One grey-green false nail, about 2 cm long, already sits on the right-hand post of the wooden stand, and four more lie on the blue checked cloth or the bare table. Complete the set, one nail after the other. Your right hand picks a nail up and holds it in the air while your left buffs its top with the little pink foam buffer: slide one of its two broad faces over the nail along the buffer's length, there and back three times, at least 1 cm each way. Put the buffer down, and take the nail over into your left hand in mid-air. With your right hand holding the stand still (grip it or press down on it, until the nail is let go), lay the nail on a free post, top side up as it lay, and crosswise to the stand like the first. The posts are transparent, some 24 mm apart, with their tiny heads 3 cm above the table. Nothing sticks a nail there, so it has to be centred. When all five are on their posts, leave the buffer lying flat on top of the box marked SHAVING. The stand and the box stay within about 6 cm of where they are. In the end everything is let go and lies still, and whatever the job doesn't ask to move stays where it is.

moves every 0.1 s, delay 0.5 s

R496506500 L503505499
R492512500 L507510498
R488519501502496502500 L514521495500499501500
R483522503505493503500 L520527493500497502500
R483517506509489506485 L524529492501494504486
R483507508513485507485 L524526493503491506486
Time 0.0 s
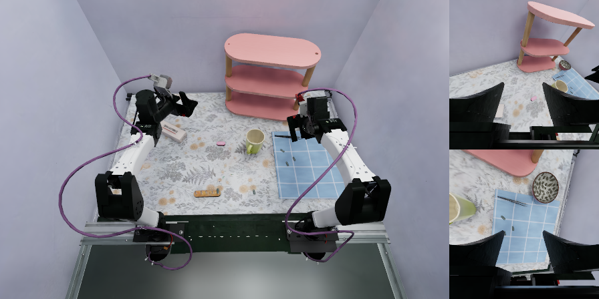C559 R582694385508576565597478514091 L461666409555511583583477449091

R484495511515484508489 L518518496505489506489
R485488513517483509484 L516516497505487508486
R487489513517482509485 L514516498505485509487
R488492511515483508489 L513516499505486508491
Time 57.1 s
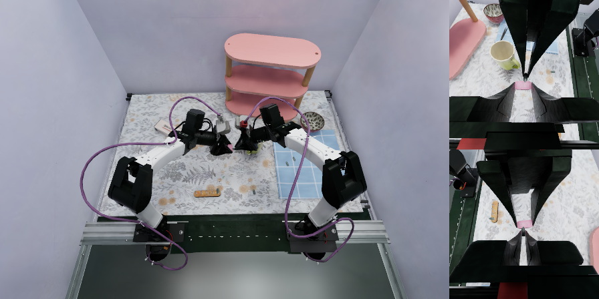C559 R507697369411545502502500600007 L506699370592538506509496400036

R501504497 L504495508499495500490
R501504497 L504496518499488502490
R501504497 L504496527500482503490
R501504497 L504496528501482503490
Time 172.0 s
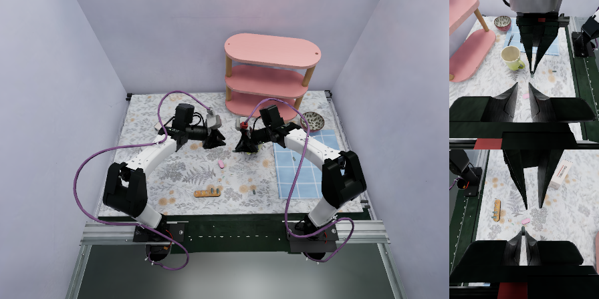C559 R508699367411545499501503600007 L500688373594533510510502400023

L509512496502503499500
L508512497502503499500
L508511497502503499500
L507508498502503499500
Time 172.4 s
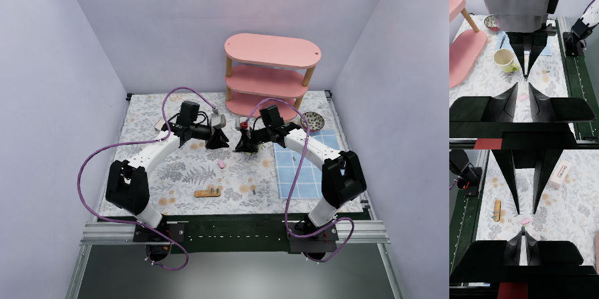C559 R508699367411545499501503600007 L503688370593536502504497400023

L507507498502503499500
L506507497502503499500
L506507497502503499500
L506507497502503499500
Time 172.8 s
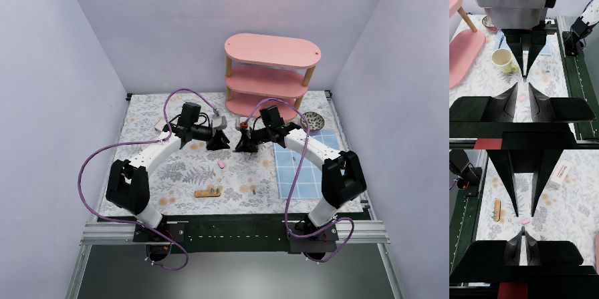C559 R508699367411545499501503600007 L504690369593536501503497400023

L506507497502503499500
L506507497502503499500
L506507497502503499500
L506507497502503499500
L506506497502502499500
L504504498
L502500500
L501498501
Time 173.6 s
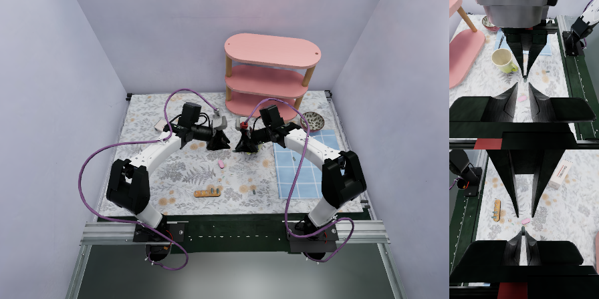C559 R508699367411545499501503600007 L504690370593536501503497400023

L501498501
hold
hold
hold
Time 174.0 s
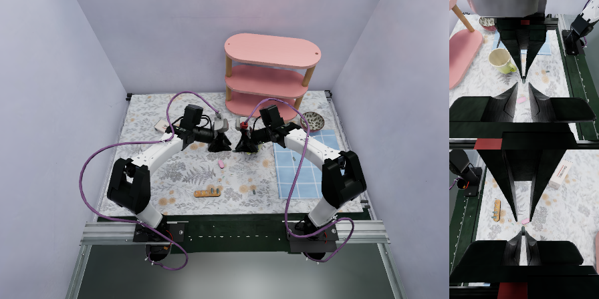C559 R508699367411545499501503600007 L505692369594535500501497400023

L501502500
R500501500 L502505499
L503508499
L503509499
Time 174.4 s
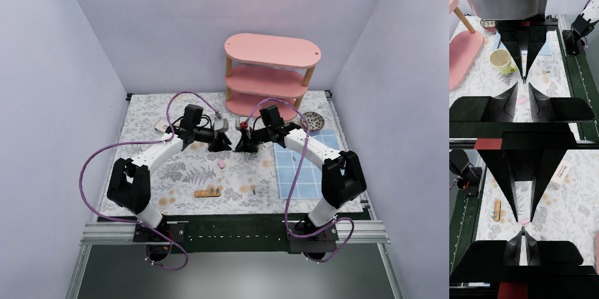C559 R508699368411545499501503600007 L505692369594535500501498400023

L503509500
L503508501
L504508500
L504508500
L503507501
L503507502
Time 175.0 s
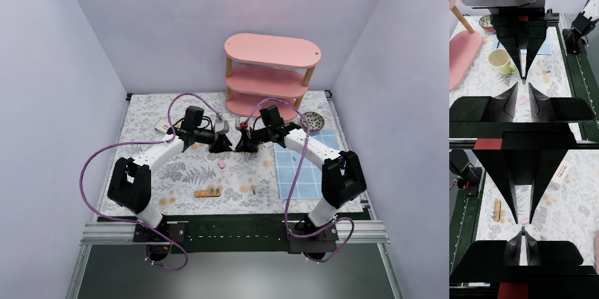C559 R508699368411545499501503600007 L506694369594535500500499400023

L502506502
L501506502
L500506502
L499505503
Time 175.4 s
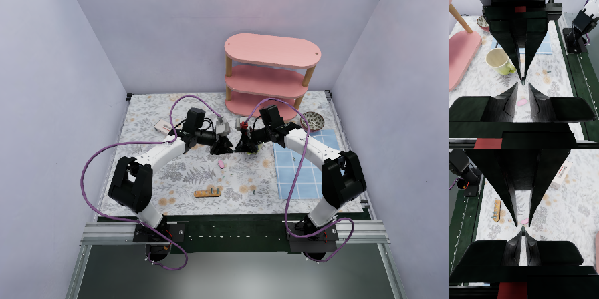C559 R508699368411545499501503600007 L507696368594534499499499400023

L499504502
L499503502
L499502502
L499502502
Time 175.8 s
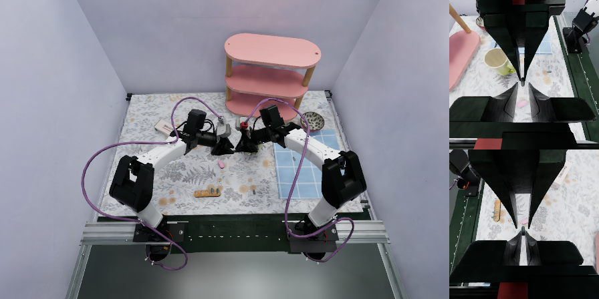C559 R508699368411545499501503600007 L508698368594534499499499400023

L499503502
L499502502
L499502502
L499502502
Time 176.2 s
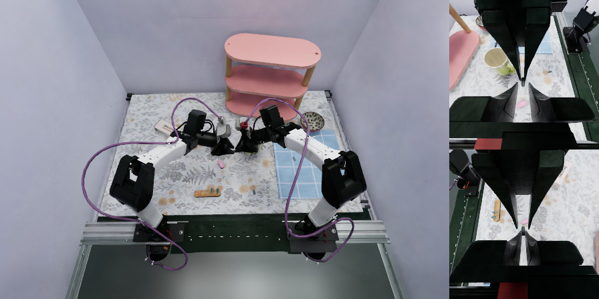C559 R508699368411545499501503600007 L508698368594534499499500400023

L499502502
L499502502
L499502502
L499502502
L499502501
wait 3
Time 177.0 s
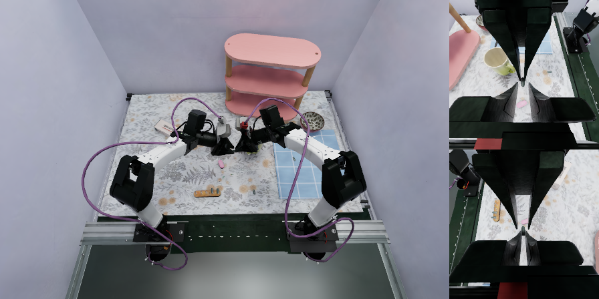C559 R508699368411545499501503600007 L508698368594534499500499400023

hold
hold
L500500501500500500482
L500500501500500500482
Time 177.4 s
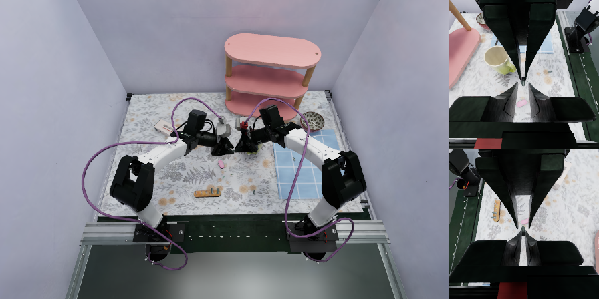C559 R508699368411545499501503600007 L508699368594535500501499400023

L500500501500500500487
hold
hold
hold
hold
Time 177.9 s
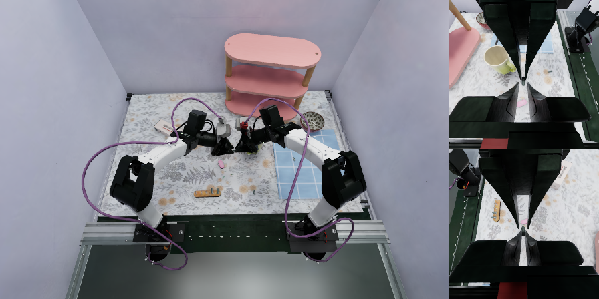C559 R508699368411545499501503600006 L508699368594535500501498400013

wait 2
R500499499499500500524
R500499499499500500524
R500499499499500500519
L500497501
L500497500
L500497500
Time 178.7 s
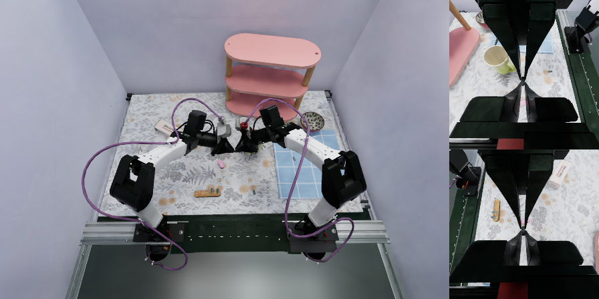C559 R508699368411545500501502600008 L508699368594535500501498400006

L501497500
L500497500
L500497500
R502498500 L500497501
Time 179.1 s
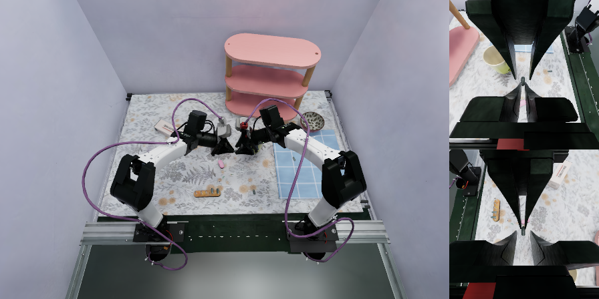C559 R508699368411546499501503600029 L508700368594535500501498400006

R505498501 L500497500
R512496501 L497496500
R518493501 L494496500
R517493497 L488495498
R512493492503498501500 L482495495
R498496484503501500500 L474496487501495500500
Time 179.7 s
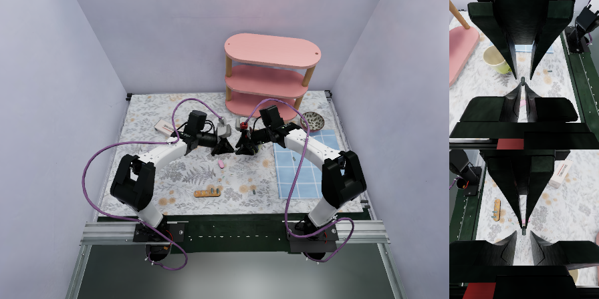C559 R508699367411546499501504600029 L508700368594535500501498400006

R489502479501504498500 L470496477501492499500
R484507481498511495508 L472495470502486498500
R482506490498518492508 L476491477503479498500
R485505499497524491514 L479492485504474498500
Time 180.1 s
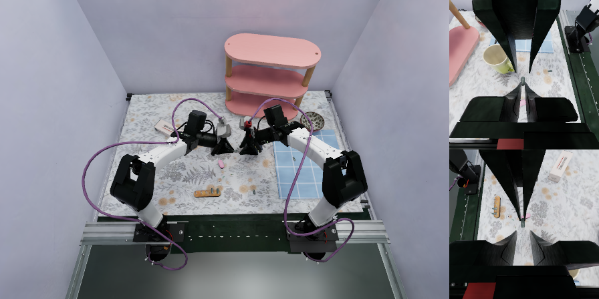C559 R513700368412547500504507600029 L507700369593536500501498400006

R487504504496527491509 L482494489503472498500
R489504506495529492514 L484496490502471498500
R490505506494529492508 L485497491502470498500
R492505506494530492512 L483497493501469499500
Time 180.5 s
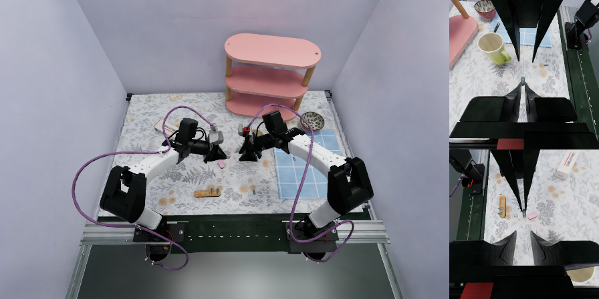C559 R510702359414551501507510599037 L498702360593537509511497401006

R492504505494530493507 L482498494501468499500
R492503506493530494512 L481499496501467498500
R492502506493530495508 L479504495500466499500
R493502507492530496512 L477507495499465499500
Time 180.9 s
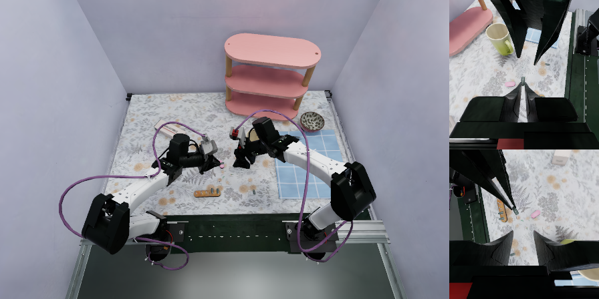C559 R506704357420559512526515595049 L493702354588537529532499405006

R491501507491530496508 L475507495499465499500
R490502508491529497512 L473509495499464500500
R490504507490529498507 L471510496499464500500
R491505506490529498511 L470511496499463500500
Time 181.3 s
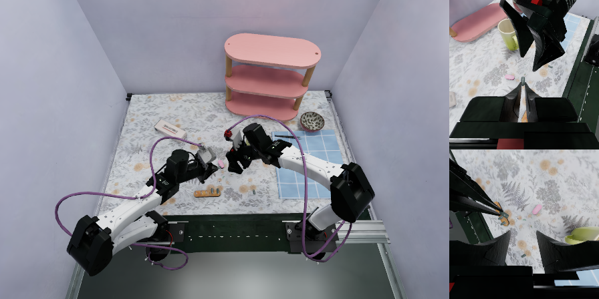C559 R503707355431568525551521583065 L490702348578535552556501417006

R492505505490529499507 L468512496500462500500
R491504505490529500509 L467512495500462500500
R490504504490529501505 L466512494501461500500
R490505504490529502500 L466511496502463500500
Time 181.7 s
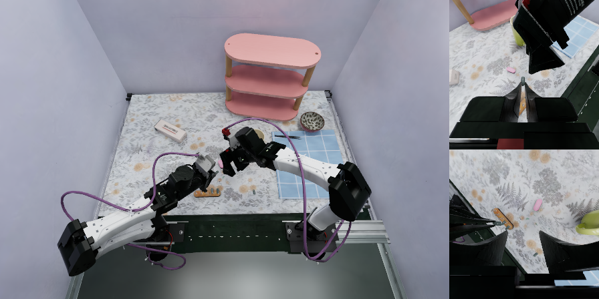C559 R501708353439573531568527569076 L488703344565535567571501430006

R490505504491529503500 L469506496503465500500
R490506503491529503500 L473500499505469497500
R490505503492529504500 L476498499505472497500
R489506503492529505500 L478500499506475497500
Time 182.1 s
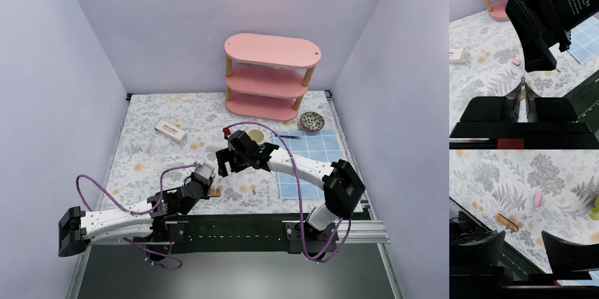C559 R499711352449579535583534544088 L484707338543537582588500453006

R489506503492528506500 L479501499506477498500
R489508503493528507500 L482503499506479498500
R490510502493528507500 L483504500507481498500
R490514501494529507500 L487505502507486498500
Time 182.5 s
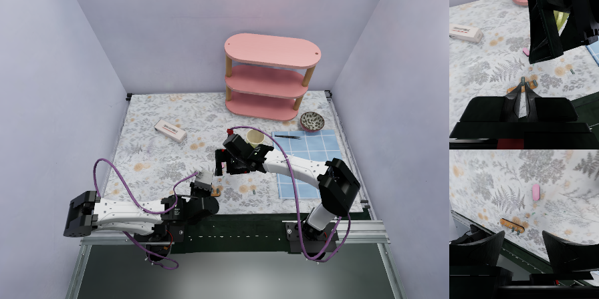C559 R497714350455582536589540521088 L480711335523540589596503474006

R491518500494529507500 L490505503507491498500
R491521501495528508500 L493501505507495498500
R491520502497526508500 L495498505507497500500
R492516505499521507500 L495497505507499501500
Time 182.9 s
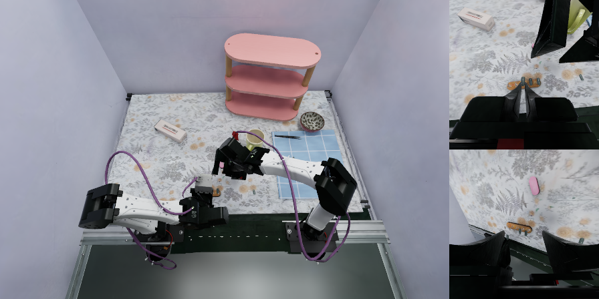C559 R494715348459583537589546495088 L478716333506541591600503493006

R492513507502515505500 L494496505507500502500
R493511509504510503500 L494493505507500502500
R494512509505507501500 L493493506507500503500
R495512507505505499500 L493492506507500503500
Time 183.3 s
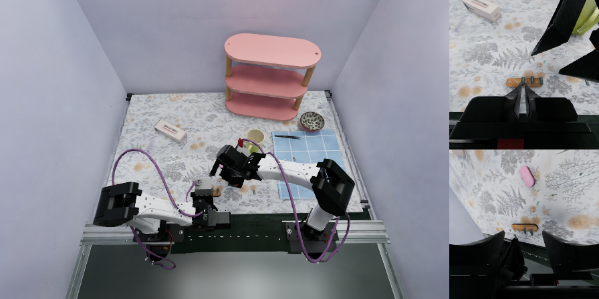C559 R492719345462585538582550470088 L477720332498541591600500502006

R495513506505503499500 L492492506507500504500
R496514506505503498500 L492492506507500504500
R497512506505503498500 L491492506507500504500
R499510507505503498500 L492492506507500504500
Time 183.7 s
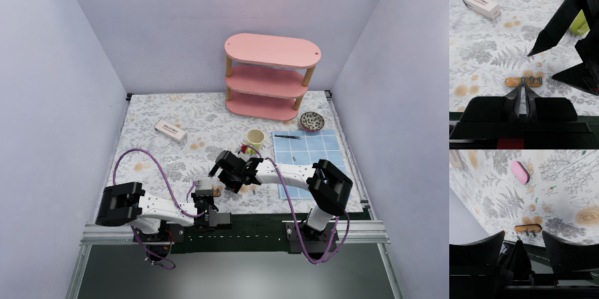C559 R489722344462584540574553459088 L478721332498541591600498503006

R500508507505502498500 L492492506507500504500
R501506507505502498500 L492492506507500504500
R501506507505502498500 L492492506507500504500
R501506507505502498500 L491492506507500504500
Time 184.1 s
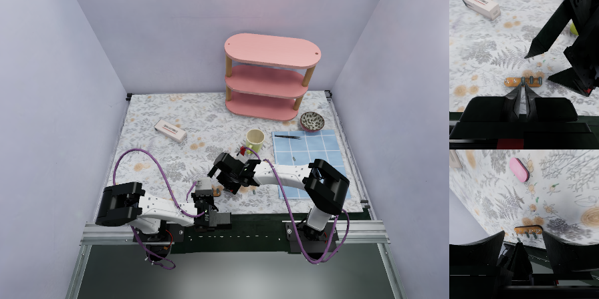C559 R488724343462584540574553458088 L478721332498541591600498503007

R502507507505502498500 L492493505506500504500
R501507507505502498500 L493495503505500503500
R502507507505502498500 L494496503504500503500
R501506507505502498500 L494496502503500503500
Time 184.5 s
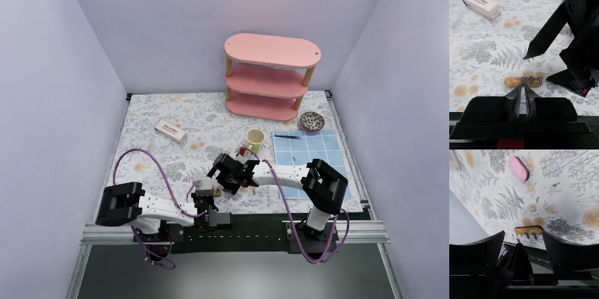C559 R488725343462584540573553458088 L478721332498541591600498503007

R501506507505502498500 L494497502503500503500
R502506507505502498500 L494497502503500503500
R501506507505502498500 L494497502503500503500
R501506507505502498500 L494498501502500503500
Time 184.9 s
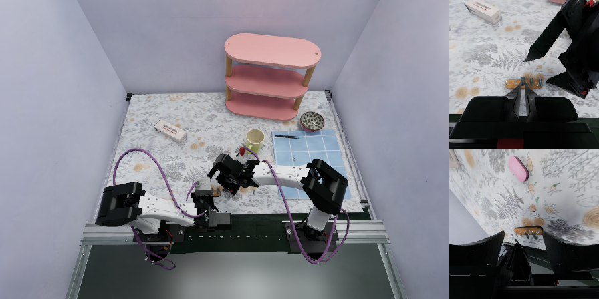C559 R488725343462584540573553458088 L477720333498537593600498503007

R501506507505502498500 L494498501502500503500
R501506507505502498500 L494498501502500504500
R502506507505502498500 L494498501502500504500
R502506506504502498500 L494498501502500504500
R501504504503502498500 L494497501502500503500
R500502503503501499500 L495497501502500503500
R500501503 L495497501502500503500
R500501503 L495497501502500503500
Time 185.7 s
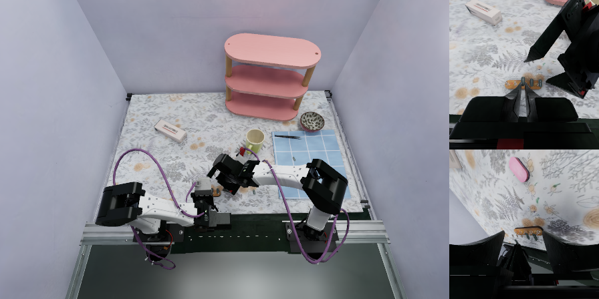C559 R488725344463583541573554458088 L477720333498537593600499503007

R501502503 L495497501502500503500
R501502502 L495497501502500503500
R501502502 L495497501502501503500
R501502502 L496497501502501503500
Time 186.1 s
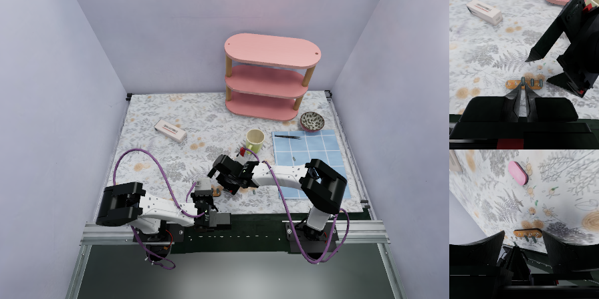C559 R488726344464583543573554458088 L477720333497537593600499503007

R501502502 L496497501502501503500
R499501501500500500500 L496500501502501503500
R498499499499499501500 L497502502502501502500
R497499498499499502500 L498505502502501502500
R495498498499498503500 L499506502502501503500
R494498498499498503500 L500506502502501503500
R494497497499498503500 L500505502502501503500
R495498497499498503500 L499505502502501503500
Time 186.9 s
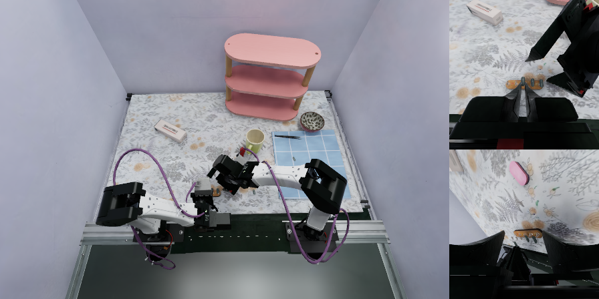C559 R488726345464583543573554458088 L477720333497537593600499503007

R494498497499498503500 L499504501502501503500
R494498497499498503500 L498504501502501503500
R495498497499498503500 L497503502502501503500
R496498497499498502500 L497502502502501503500
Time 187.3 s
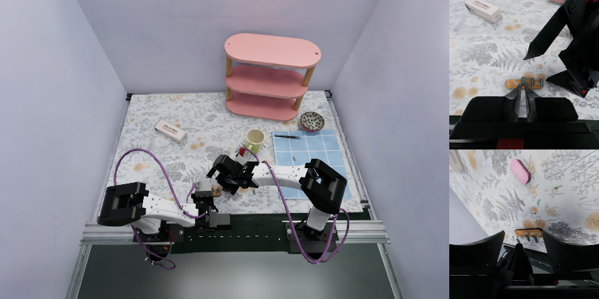C559 R487726344462582543573555459088 L477722333498537593600499503007

R497499498 L497502502502501503500
R497499498 L497500501502501503500
R498499498 L496500501502501504500
R498499499 L496499502502501504500
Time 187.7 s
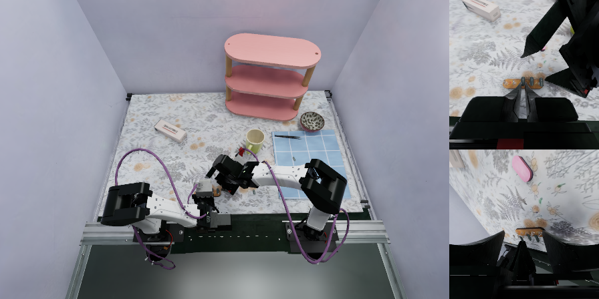C559 R486725344460582542572556459088 L478724333498537593600499503007

R498499499 L496499502502501504500
R498499499 L496499502502501504500
R498499499 L496499501502501504500
R498499499 L496499501502501504500
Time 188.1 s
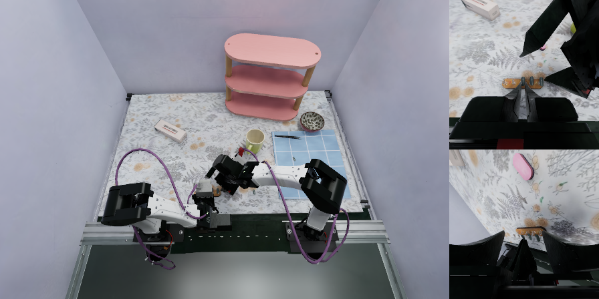C559 R486725344459582541572556459088 L478725333498537593600498503007

R498499499 L496499501502500503500
R498499499 L497498502502500503500
L497498502502500502500
L497498501
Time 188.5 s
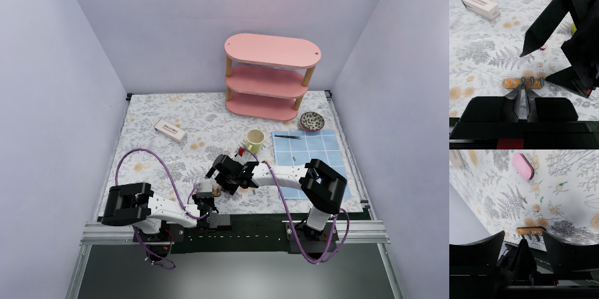C559 R486725344459582541572556459088 L478725333498537593600499502007

L498498501
L497498501
L497498501
L497498501
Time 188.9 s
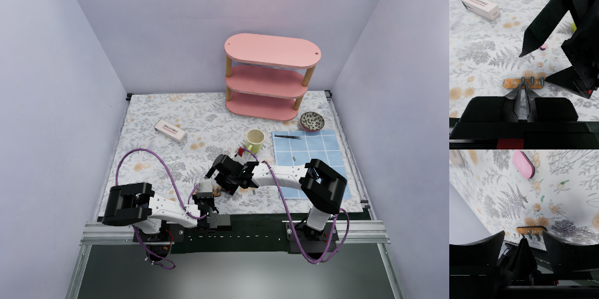C559 R485725343458581540572557459088 L478725333498536593600500502007

L497498501
L497498501
L497498501
L497498501
L497499501
L498499500
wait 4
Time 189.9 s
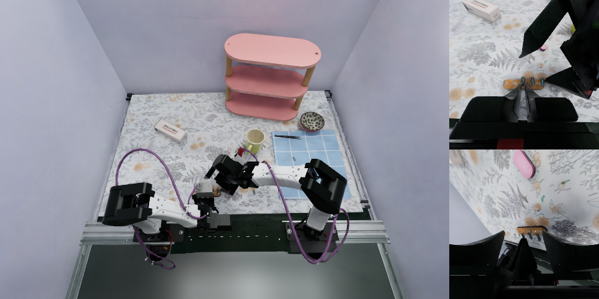C559 R485725343458581540572557459088 L478725333498535594600500502007

hold
hold
hold
hold
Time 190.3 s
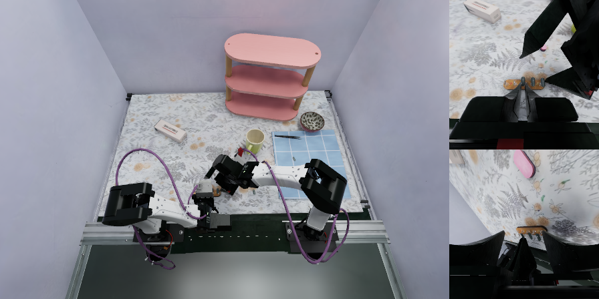C559 R485725343458581540572557459088 L477725333498535594600501502007

hold
L502500500
L502501501
L503502501
